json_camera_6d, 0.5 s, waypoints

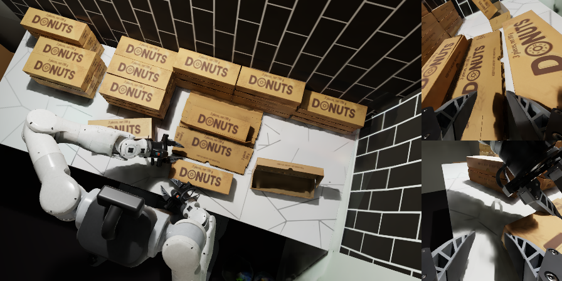R -191 196 1358, -64 -49 60, 69 -70 17, 44. L -139 52 1380, 81 13 58, -25 96 14, 45. Camera 1412, 0 -22 -97
{"right": {"position": [-0.191, 0.196, 1.358], "rotation": [-0.337, -0.520, -0.785, 0.690, -0.703, 0.170], "gripper": 0.044}, "left": {"position": [-0.139, 0.052, 1.380], "rotation": [0.533, 0.261, -0.805, -0.252, 0.957, 0.143], "gripper": 0.045}}

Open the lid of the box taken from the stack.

{"right": {"position": [-0.188, 0.178, 1.320], "rotation": [-0.314, -0.495, -0.810, 0.697, -0.699, 0.157], "gripper": 0.045}, "left": {"position": [-0.141, 0.061, 1.382], "rotation": [0.535, 0.255, -0.805, -0.263, 0.956, 0.128], "gripper": 0.045}}
